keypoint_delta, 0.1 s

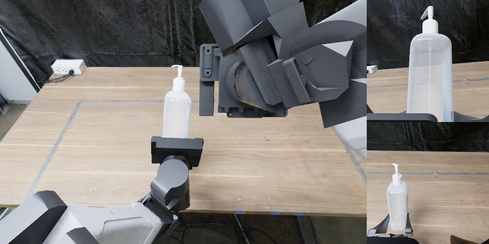R 83 270 289, 2 60 80, 100 0 -2, 74. L -33 483 382, -3 -2 100, 99 11 3, 66. Camera 643, -1 73 69, 100 2 0

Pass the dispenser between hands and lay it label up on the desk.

R539502497505507494496505495 L471479513474494497556498504
